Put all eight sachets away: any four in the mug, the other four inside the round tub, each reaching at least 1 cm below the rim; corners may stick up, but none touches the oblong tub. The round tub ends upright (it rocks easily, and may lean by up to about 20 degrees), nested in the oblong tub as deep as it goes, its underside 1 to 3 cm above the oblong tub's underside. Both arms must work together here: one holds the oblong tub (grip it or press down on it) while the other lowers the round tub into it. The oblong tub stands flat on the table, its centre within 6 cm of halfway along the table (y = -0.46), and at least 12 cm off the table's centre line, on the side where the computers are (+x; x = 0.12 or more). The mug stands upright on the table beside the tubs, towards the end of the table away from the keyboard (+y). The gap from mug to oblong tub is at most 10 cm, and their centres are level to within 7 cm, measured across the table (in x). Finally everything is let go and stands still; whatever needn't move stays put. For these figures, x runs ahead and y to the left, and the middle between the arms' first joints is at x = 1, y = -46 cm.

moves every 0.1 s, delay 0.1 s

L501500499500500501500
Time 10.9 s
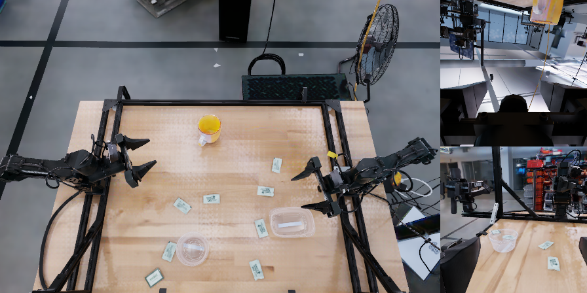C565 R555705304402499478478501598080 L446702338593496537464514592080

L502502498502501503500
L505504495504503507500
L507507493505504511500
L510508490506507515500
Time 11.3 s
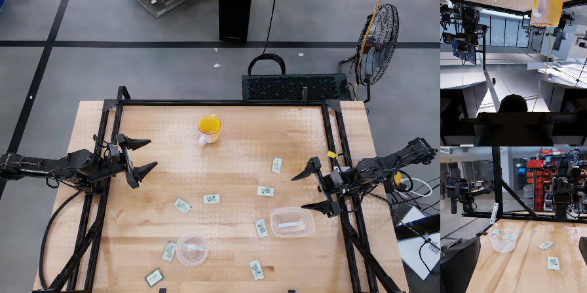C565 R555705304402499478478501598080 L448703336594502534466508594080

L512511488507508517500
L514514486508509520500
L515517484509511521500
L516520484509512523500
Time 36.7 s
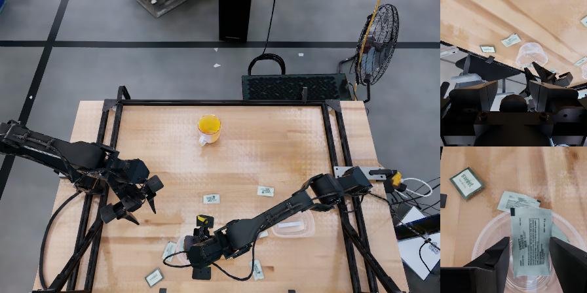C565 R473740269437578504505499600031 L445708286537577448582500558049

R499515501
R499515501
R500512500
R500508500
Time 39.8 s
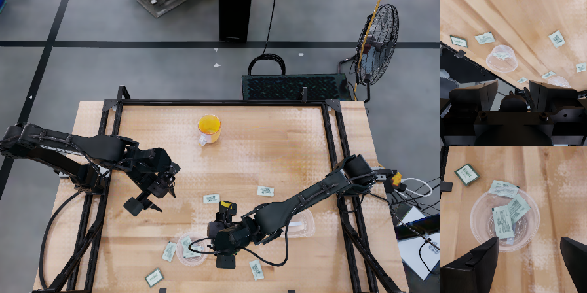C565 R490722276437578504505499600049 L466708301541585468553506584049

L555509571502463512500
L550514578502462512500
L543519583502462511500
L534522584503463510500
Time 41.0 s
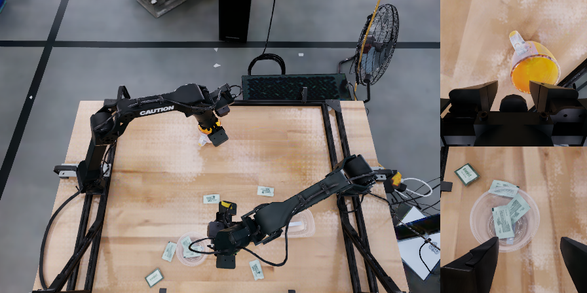C565 R490722276437578504505499600049 L496727368521597512452499588049

hold
hold
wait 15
L500506500500500500484
L500513499499500500484
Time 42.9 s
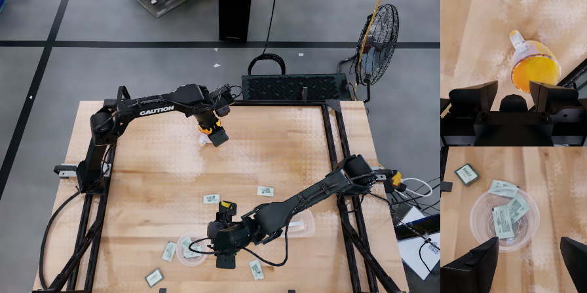C565 R490722276437578504505499600049 L496727368521597512452499588044

L501515500500500500490
L501515500
L500515500
L500515500
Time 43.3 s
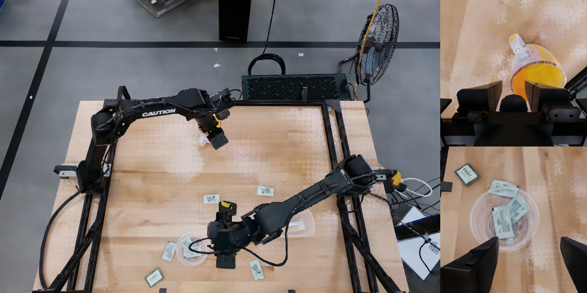C565 R491722276437578504505499600049 L495734368521597512452499588034

L500509500
L500506500
L500506500
L501504500500500500465
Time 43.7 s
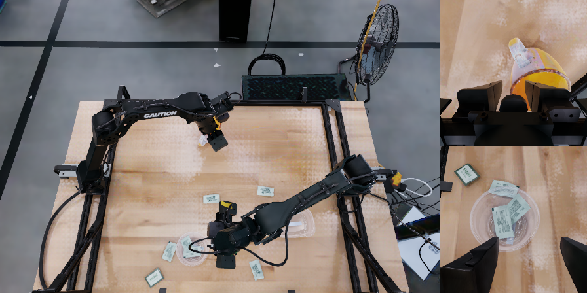C565 R491722276437578504505499600049 L495737368521597512452499588034

L501501500500500500465
L500500501500499500479
L500500501500500500493
L500500500500500500493
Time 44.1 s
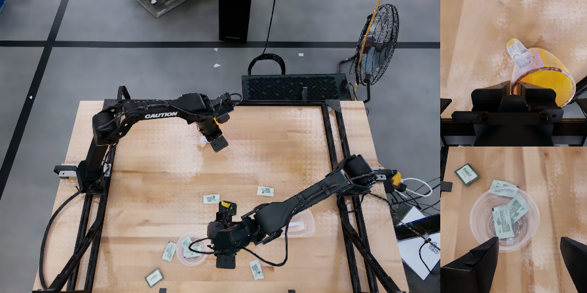C565 R491722276437578504505499600049 L496737368521597512452499588007

L500500500500500500493
L496490500500492499493
L493480498499485499493
L484474495499481500493
L477471492500481499493
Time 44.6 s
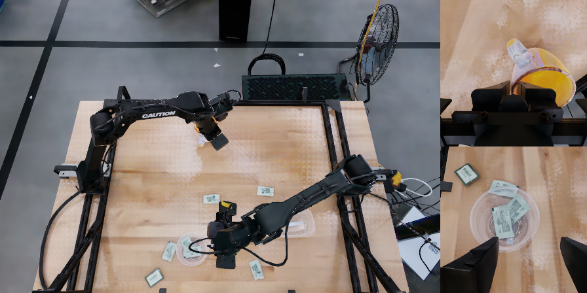C565 R491722276437578504505499600049 L493732368518597515438500579007

L484483494500489500493
L495494499500496500493
hold
hold
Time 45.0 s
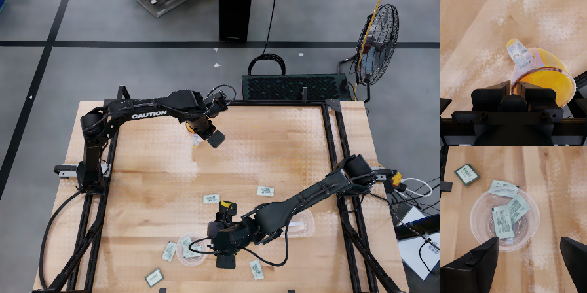C565 R491722276437578504505499600049 L488728366516597517431499573007

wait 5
L495502498
L489505497
L487507495
L487507495
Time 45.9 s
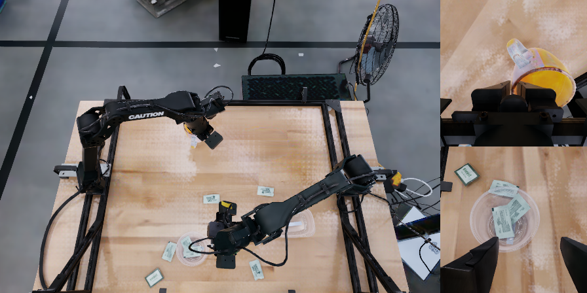C565 R491722276437578504505499600049 L485729365516597517431499572007

L488506496
L490506497
L490506496
L489506496
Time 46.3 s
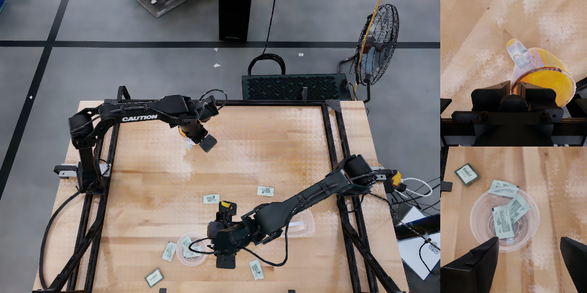C565 R491722276437578504505499600049 L481731364517597517431499572007

L487507496
L487507496
L487507495
L490506496
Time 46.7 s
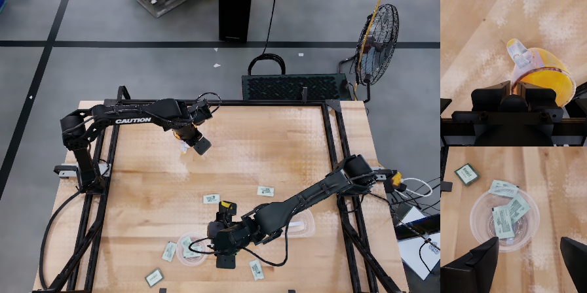C565 R491722276437578504505499600049 L476733362517597517431499572007

L495508498
L499511500
L500511500
L500508500
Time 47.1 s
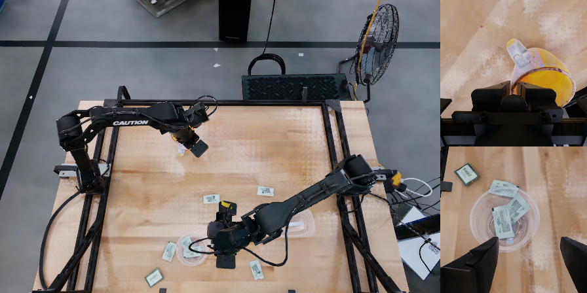C565 R491722276437578504505499600049 L474736362517597517431499572007

L500504500500500500519
L500502500500500500519
L500501500500500500515
L499502499
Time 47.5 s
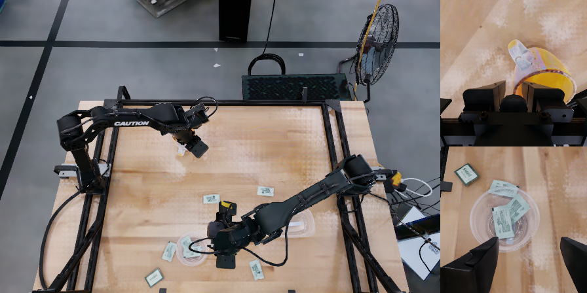C565 R491722276437578504505499600049 L475737362517597518431499572024

L499502499
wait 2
L499479500
L499457500
L482453492500500500525
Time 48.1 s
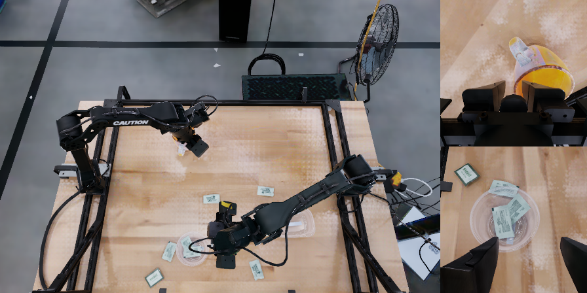C565 R491722276437578504505499600049 L475732362517597518431499572024

L465464484500500500525
L457470481500500500515
L457469481
L475481488
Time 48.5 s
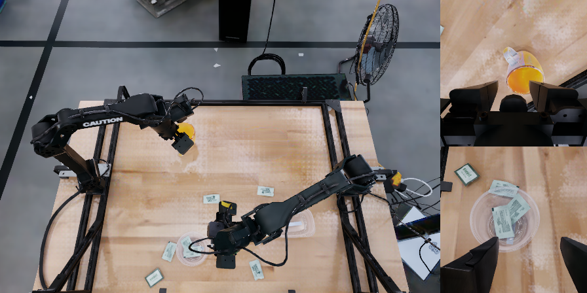C565 R491722276437578504505499600049 L460715356518597518431499572049

L492494496
hold
hold
hold
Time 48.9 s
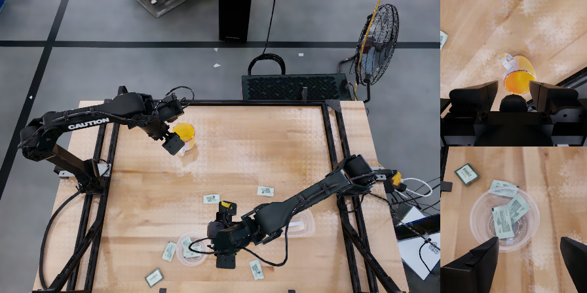C565 R491722276437578504505499600049 L458713355517597518431499572049

R501498501
R509498500
R517494502498501500500
R527492503
R535491505498501499500
R542491507497501499500
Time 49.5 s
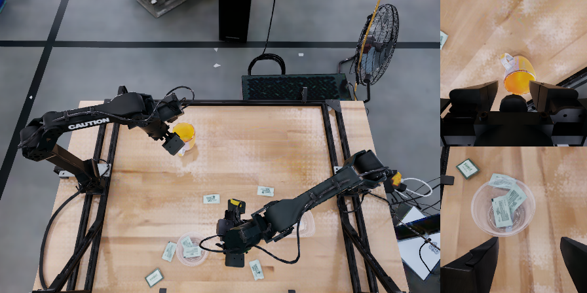C565 R500719277438578503506501600049 L458713355517597518431499572049

R548493509497502500500
R553497512497502500500
R556501515497501499500
R558506518497501499500
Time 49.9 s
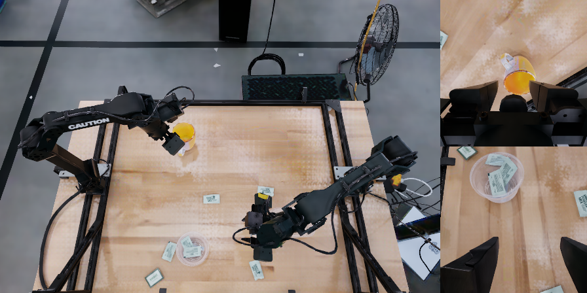C565 R521717281438579501508505600049 L458713355517597518431499572049

R558512520497502499500
R556517521496502500500
R553521522496502500500
R549525522497501499500
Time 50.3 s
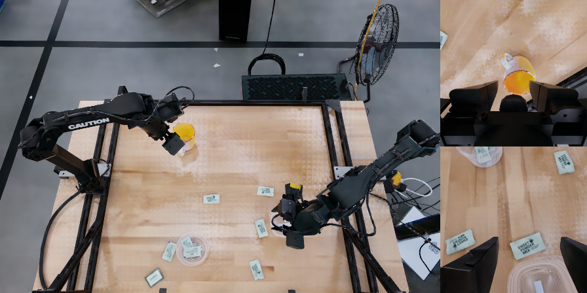C565 R544722289438579499511509599049 L458713355517597518431499572049

R544528521497501499500
R539530520497502499500
R533529518497502500500
R526527515
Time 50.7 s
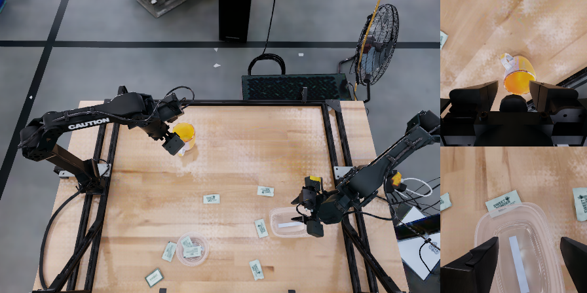C565 R561733297439579498513513598049 L458713355517597518431499572049

R520524512498501500500
R514517508
R508510505
R503504502
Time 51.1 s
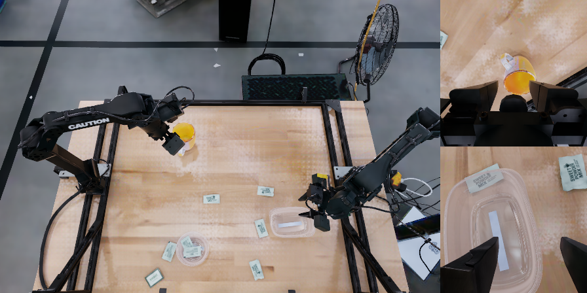C565 R567740301439579497514515598049 L458713355517597518431499572049

hold
hold
hold
hold
R500506500500500500484
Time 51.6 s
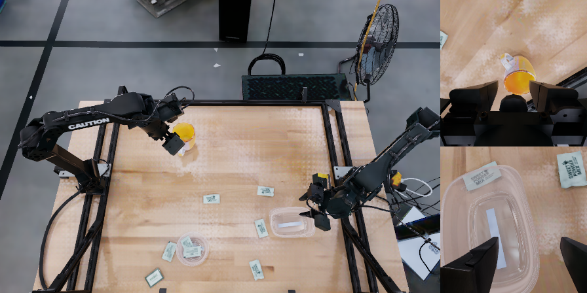C565 R567740301439579497514515598049 L458713355517597518431499572049

R500511500500500500484
R500513500500500499490
R500511499
R500509499
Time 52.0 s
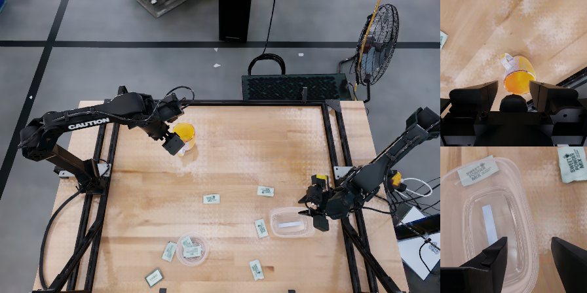C565 R567744301439579497514515598035 L458713355517597518431499572049

R500508500
R500508500
R499507499
R500505500
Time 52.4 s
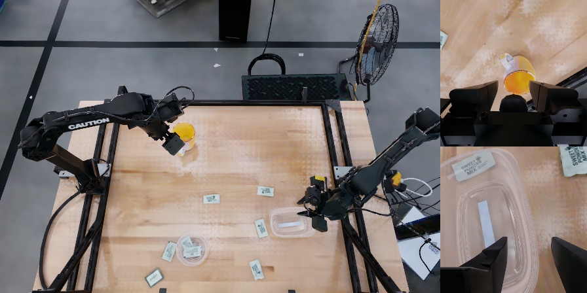C565 R567748301439579497514515598035 L458713355517597518431499572049

R500502500500500500465
R501501500500500500465
R500500500500500500479
R500500500500500500493
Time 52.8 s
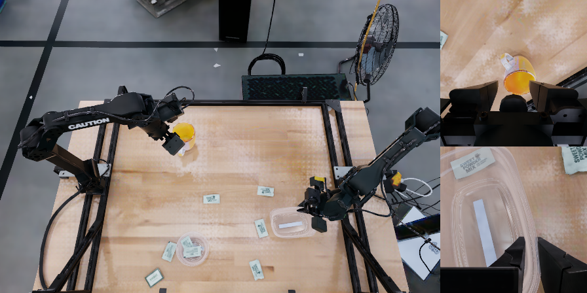C565 R567748301439579497514515598008 L458713355517597518431499572049

R500500500500500500493
R500500500500500500493
R500494500500495500493
R500488500500491501493
R500484499501488501493
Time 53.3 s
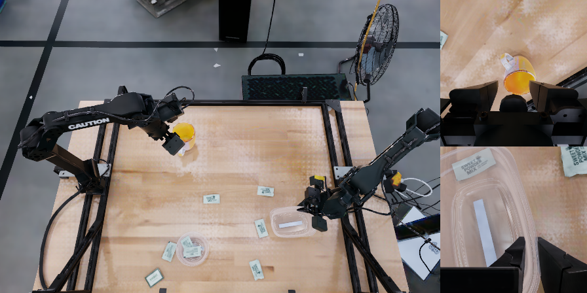C565 R567746301439579493508515599008 L458713355517597518431499572049

R500484499501488501493
R500490500500493500493
R500496499
R500500500
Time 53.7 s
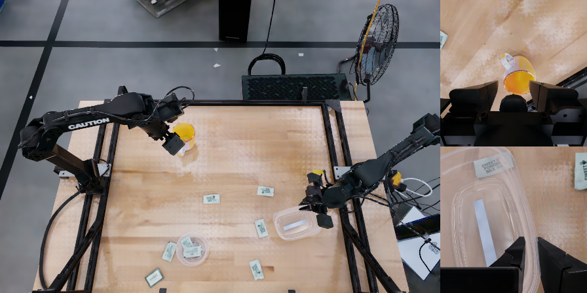C565 R567742301440579487498515599008 L458713355517597518431499572049

hold
hold
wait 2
R499498500
R495496501500500499493
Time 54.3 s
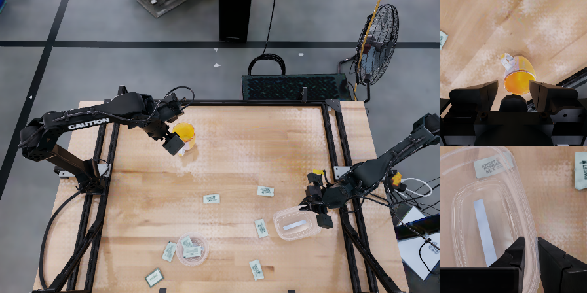C565 R567742301440579487498515599008 L458713355517597518431499572049

R489491501501500499493
R484488502502500498493
R477485504503500497493
R470483507502500497493
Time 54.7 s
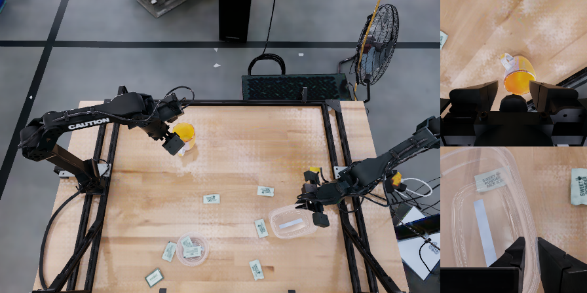C565 R561738302443581489500513599008 L458713355517597518431499572049

R463483510502499497493
R457483515501499497493
R451485522
R447489530500499498493
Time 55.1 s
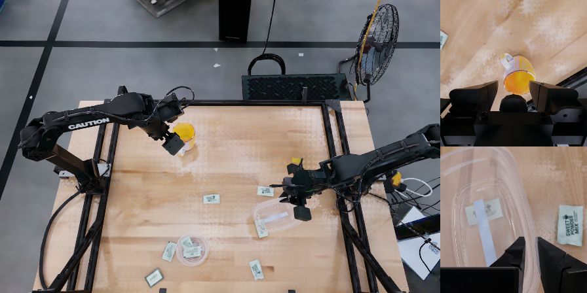C565 R544732308446584489500512599008 L458713355517597518431499572049

R445494539
R446498548
R448503556
R453508564499500502493
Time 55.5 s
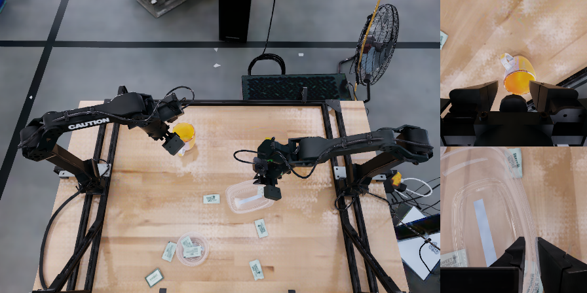C565 R523731327448585488499513599008 L458713355517597518431499572049

R460512568499500503493
R468515571500500503493
R476517570500500503493
R483518566500500504493
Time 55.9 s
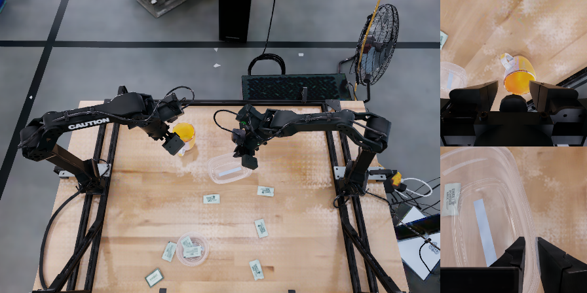C565 R510738355444582487499515599008 L458713355517597518431499572049

R490518558500500504493
R495516548500500503493
R498512535500500503493
R499507520
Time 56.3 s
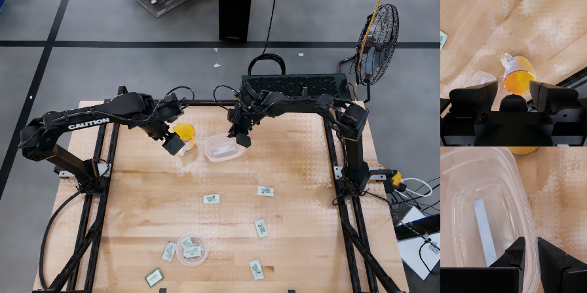C565 R508744375440579487499516599008 L458713355517597518431499572049

R499502507
hold
hold
hold
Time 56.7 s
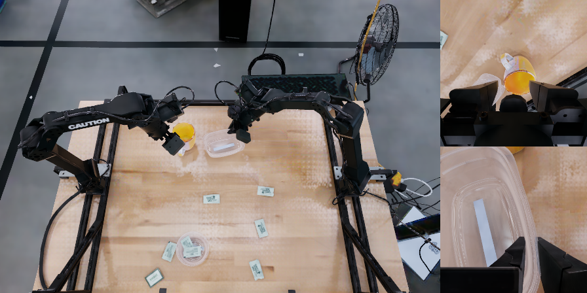C565 R508745376440579487499516599008 L458713355517597518431499572049

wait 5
R500503501
R499504500
R500505500
R500505500
R500506500
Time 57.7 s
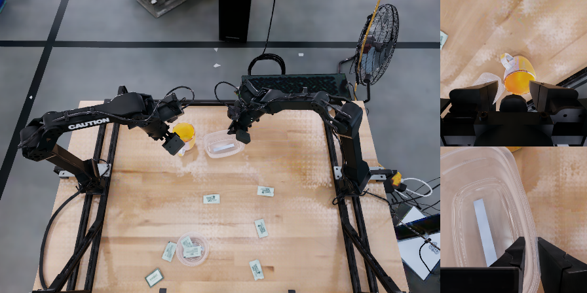C565 R508747376440579487499516599008 L458713355517597518431499572049

R500504500
R500504500
R500504500
R500504500
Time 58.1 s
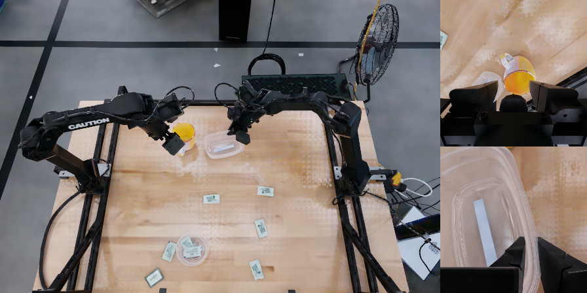C565 R507748376440579487499516599008 L458713355517597518431499572049

hold
hold
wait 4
L503500497500502500500
L510502488500508502500
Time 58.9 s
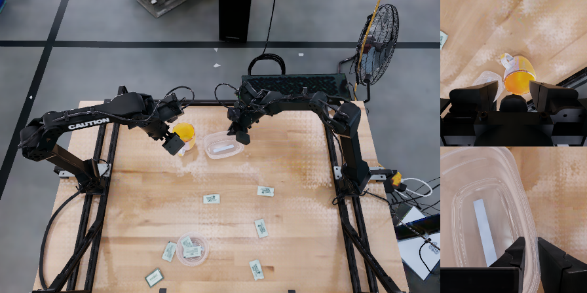C565 R507748376439578487499516599008 L458713354517597518431499573049

L520505476501516504500
L528508463502523505500
L533511450502528506500
L534514437503533507500
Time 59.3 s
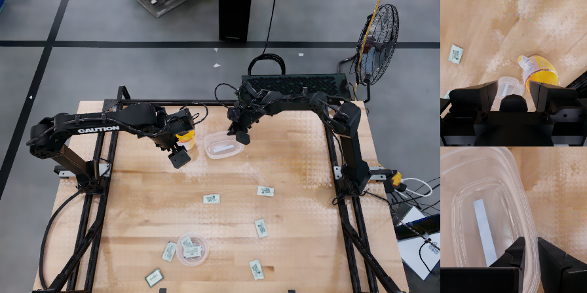C565 R507748376439578487499516599008 L468716340516598514455494589049

L532517425504537507500
L526519416504540507500
L517522409505541507500
L507524407506540506500
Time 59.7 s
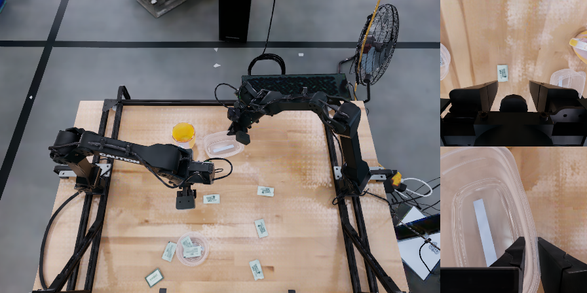C565 R507748376439578487499516599008 L477724306513598511509487599049

L496526409506538506500
L488526414505536505500
L483523424505532504500
L480520438505527503500
